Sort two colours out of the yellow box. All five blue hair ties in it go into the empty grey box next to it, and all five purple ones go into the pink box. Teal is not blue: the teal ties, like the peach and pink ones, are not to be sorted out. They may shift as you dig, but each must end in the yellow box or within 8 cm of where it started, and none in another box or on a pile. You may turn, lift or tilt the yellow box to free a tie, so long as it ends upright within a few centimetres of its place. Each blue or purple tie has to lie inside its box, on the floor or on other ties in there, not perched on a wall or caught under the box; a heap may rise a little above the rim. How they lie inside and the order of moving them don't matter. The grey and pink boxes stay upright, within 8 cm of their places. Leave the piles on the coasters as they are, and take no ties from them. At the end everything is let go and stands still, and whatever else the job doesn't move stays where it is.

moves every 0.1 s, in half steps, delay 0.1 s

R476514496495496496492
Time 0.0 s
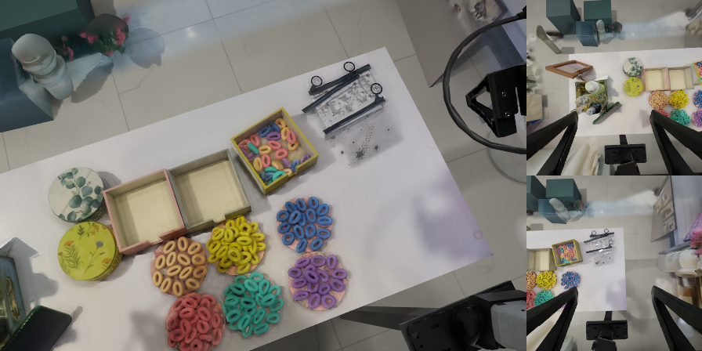C573 R570612312483587546594501534098 L405614249484588545595501533098

R453528492491492491492
R420548488484488486481
R407560487480490482484
R393576485476490480474
R388586485475490478481
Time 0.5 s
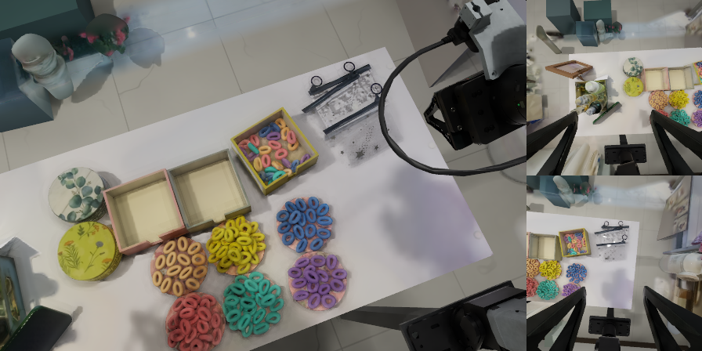C573 R552621308484593533588498548066 L405614249484588545595501533098

R386596486475488478474
R388602487477488479482
R397604489479496484486
R406602490481502489493
R420594493482506492492
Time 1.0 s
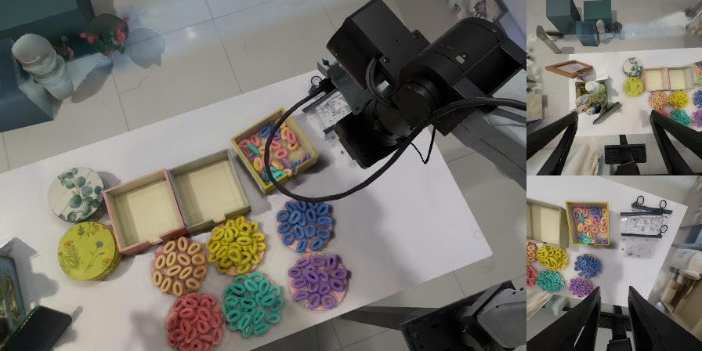C573 R529643304495599512581497558035 L405614249484588545595501533098

R427588491483506494495
R438576492485506495494
R445568491487506499500
R452552494490504502500
R459542495492504503500
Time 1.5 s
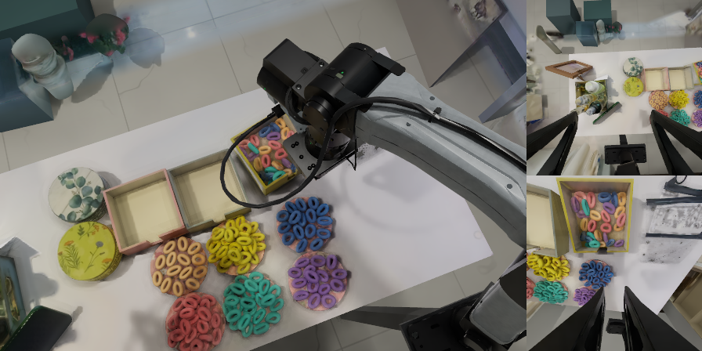C573 R518659303501600502582497557027 L405614249484588545595501533098

R471526496495502502500
R477512496
R480502500
R482498501
R482498501
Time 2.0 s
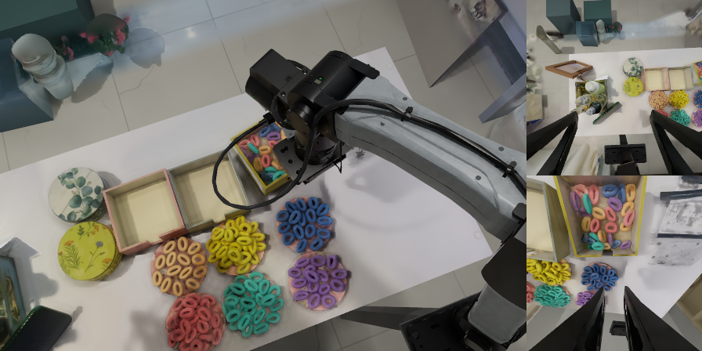C573 R517663302503600500583498556027 L405614249484588545595501533098

R482498501
R484498502
R488498501
R492496503
R494496504
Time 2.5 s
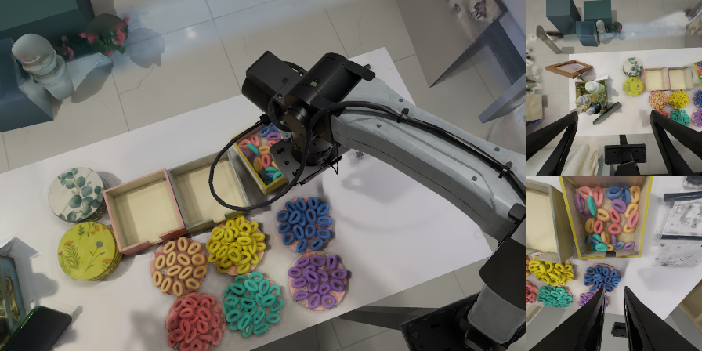C573 R515663302501600500583499556027 L405614249484588545595501533098

R497496503
hold
hold
hold
R491516516498492510487
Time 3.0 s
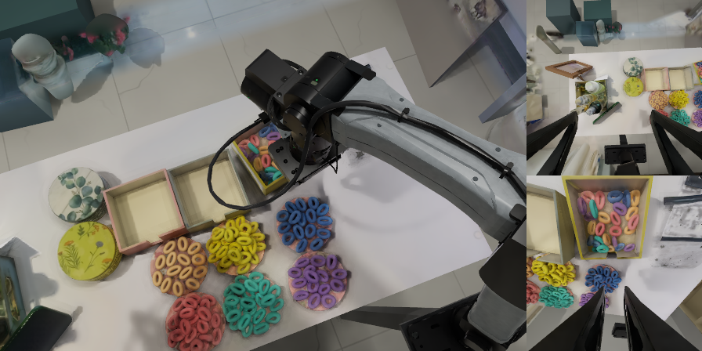C573 R515662302501600500583499556027 L405614249484588545595501533098

R482534531497484521487
R478560543495474531494
R489582543491466531500
R500592524484470517500
R504590506479476502500
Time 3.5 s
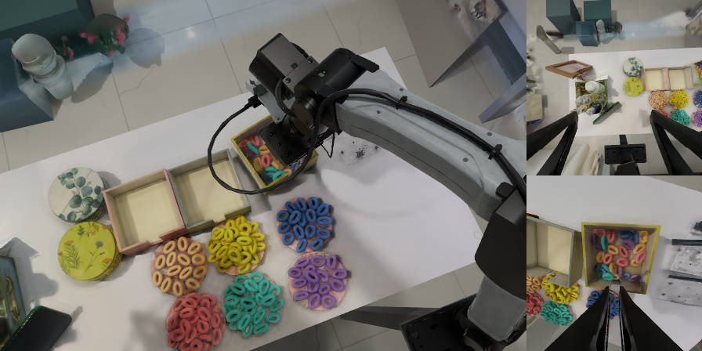C573 R507672314479598502575515564014 L405614249484588545595501533098

R507572494482484496500
R504554495486490496500
R504524502494494499500
R503506503
R504498506
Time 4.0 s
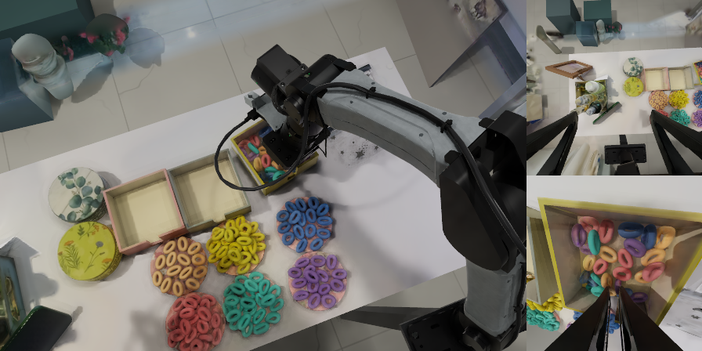C573 R508682312483598492572518567014 L405614249484588545595501533098

R504498506
R505500504
R505500502
R505500502
R505500502
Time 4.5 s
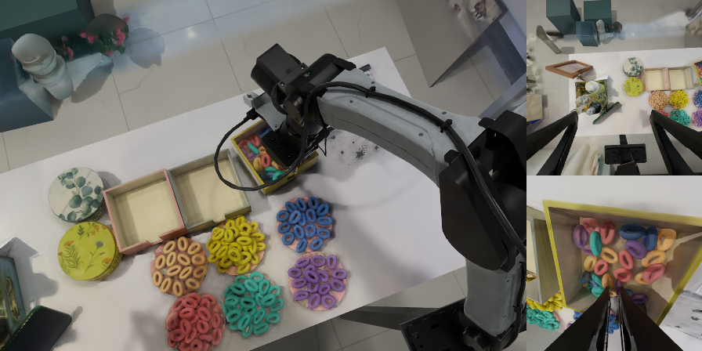C573 R507682313482598491571519568014 L405614249484588545595501533098

R504500502
hold
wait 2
R505502498498504499500
R509502500496510498500
R509508500495510496500
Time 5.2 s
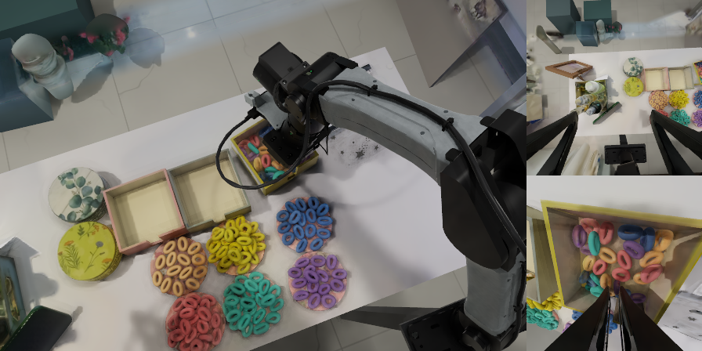C573 R508682313482598491571519568014 L405614249484588545595501533098

R507514499495508496500
R503518497495506496500
R503520497495504496500
R501516498495504496500
R501512498497504497500
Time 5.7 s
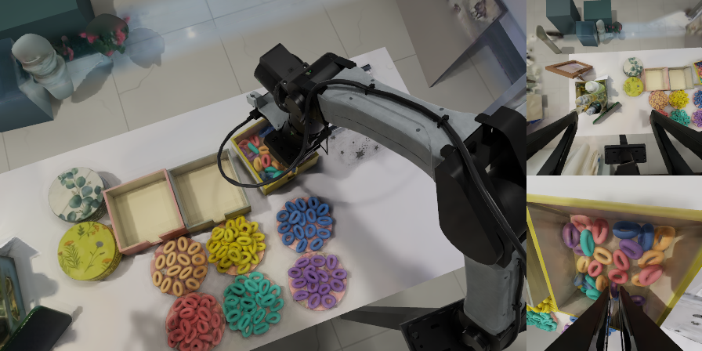C573 R509685313483598489572519566014 L405614249484588545595501533098

R500506500
hold
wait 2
R501504498
R501504498
R503504499
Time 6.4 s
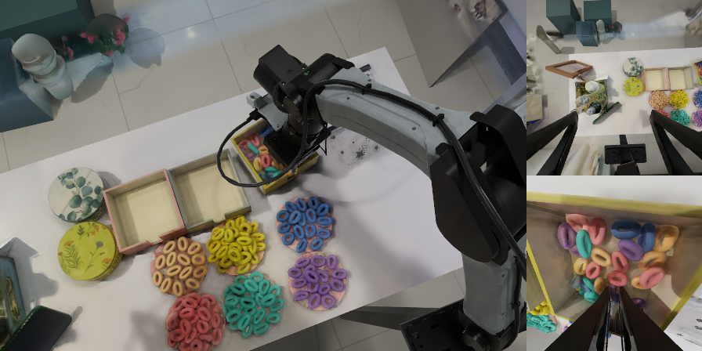C573 R508685313484598489573519566014 L405614249484588545595501533098

R503504499
R503504499498502499495
R501504498498500499495
R501502498498500499495
R500502500500500500495
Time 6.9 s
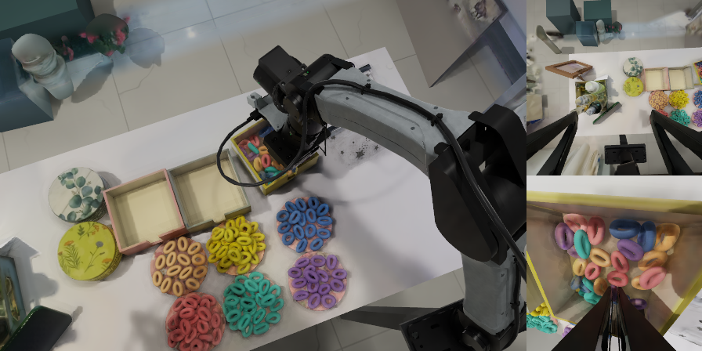C573 R508686313484598489574520565008 L405614249484588545595501533098

R498490504502500501495
R498480504504500502495
R500468504506500505495
R503458503508502506495
R501430498514502508507
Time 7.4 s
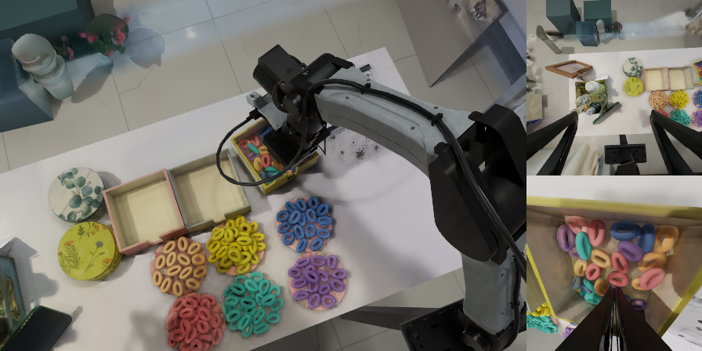C573 R508685313483598489574520565006 L405614249484588545595501533098

R500402491518502508500
R484396471519502493500
R468408455516502474500
R453430459516500470500
R452450474517502472500
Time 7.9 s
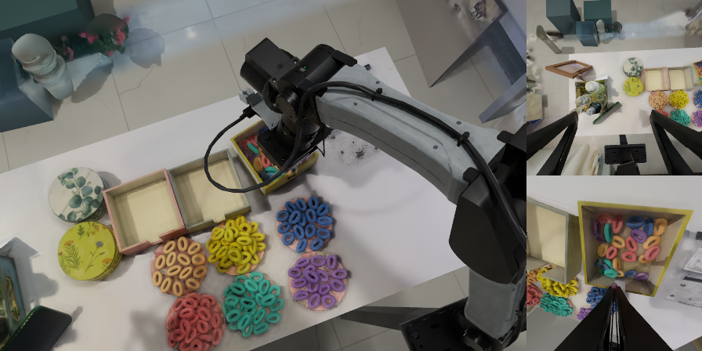C573 R503668306490599494574511567007 L405614249484588545595501533098

R483484494512506479500
R498500505510508487500
R507498510508506493500
R506496507507502494500
R502496505506500496500
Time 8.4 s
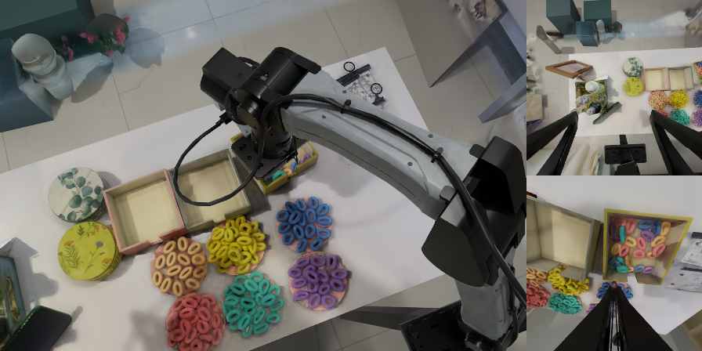C573 R501666305498600497576503565007 L405614249484588545595501533098

R503498503506500496500
hold
hold
hold
hold
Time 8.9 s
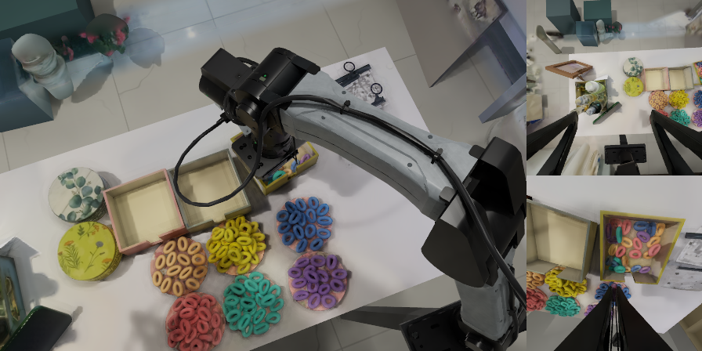C573 R501666306500600500576500565007 L405614249484588545595501533098

hold
hold
R475498491501500507500
R451496482503500512500
R413494470505500522500
R382494465507502529500
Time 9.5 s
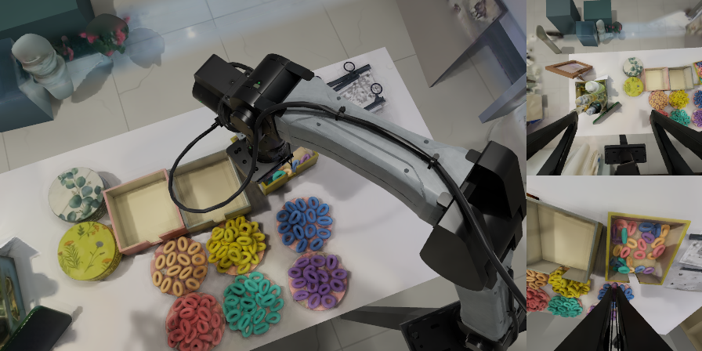C573 R495666303496600503575501566007 L405614249484588545595501533098

R367498455505504533500
R360502450502506534500
R356502449501506536500
R356500449501508536500
R362502451502508534500
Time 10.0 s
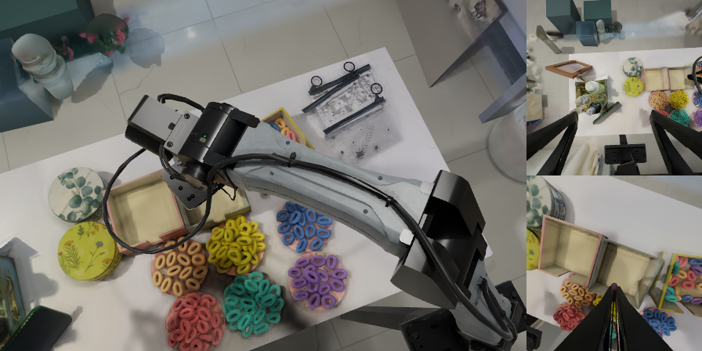C573 R466665294472595511573514567007 L405614249484588545595501533098

R366504453502508534500
R390532470500506524500
R416560486500506515500
R449578506499506506500
R468582512
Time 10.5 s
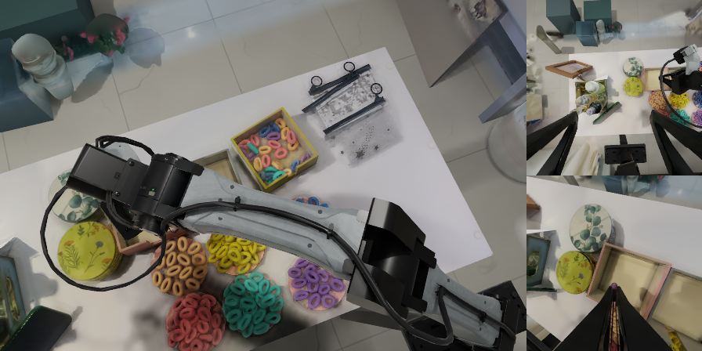C573 R443672287457589513571525566007 L405614249484588545595501533098

R480562511
R485548509
R492530507500502500515
R496518505500500500515
R496510505500500500509
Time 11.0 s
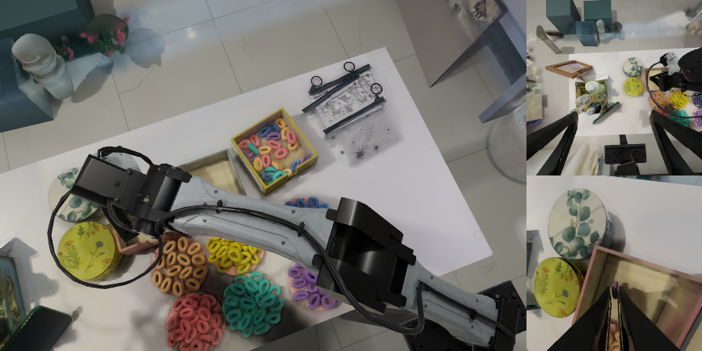C573 R441681288457590513572525565020 L405614249484588545595501533098

R496506505
R496506505
R498506505
R498506505
R498502505
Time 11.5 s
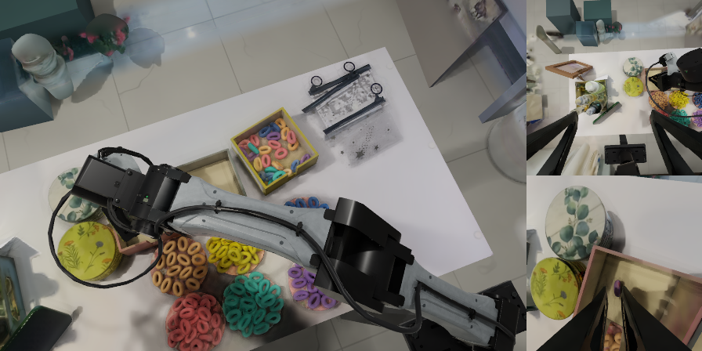C573 R441682288458590513572525565021 L405614249484588545595501533098

R498498504
R498496504
R498498504
R498498504
hold
hold
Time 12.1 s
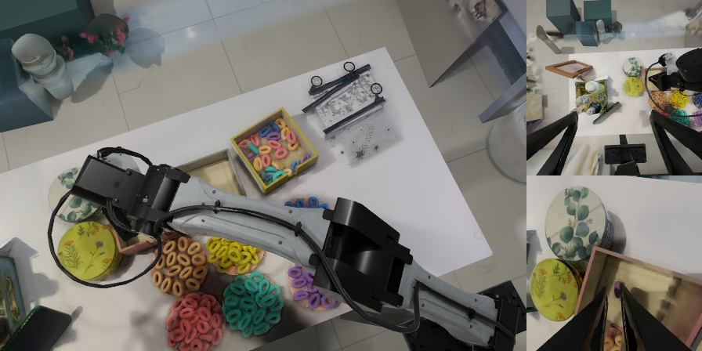C573 R440682288457589513572525565021 L405614249484588545595501533098

hold
R505478498
R511456494
R533422500
R548388506504502502500
R583386535508502501495
R614402564515504500495
R637442586519504493494
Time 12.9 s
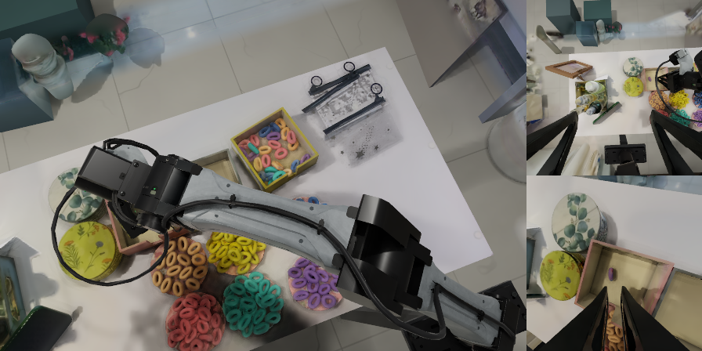C573 R451671291460590515574523563017 L405614249484588545595501533098

R646474590519504487500
R646488581521502483500
R643486577521498483500
R641478577522498486500
R642474579522498486500
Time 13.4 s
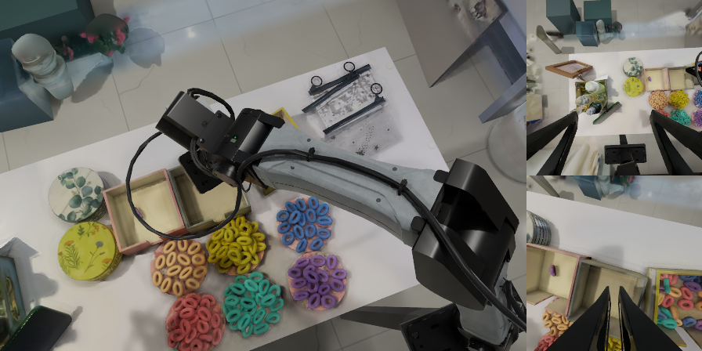C573 R479671311469592526579510560014 L405614249484588545595501533098

R639476576522498486500
R633480571520498485500
R604506556515496487500
R579528544510494487500
R549526518505492489500
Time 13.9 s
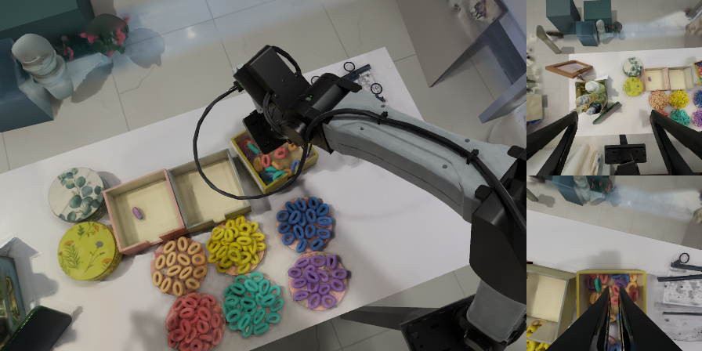C573 R501672328476590536582499557014 L405614249484588545595501533098

R529516498501492492500
R514530493499494493500
R511550496495496491500
R511560496493496490500
R512562492492498488500
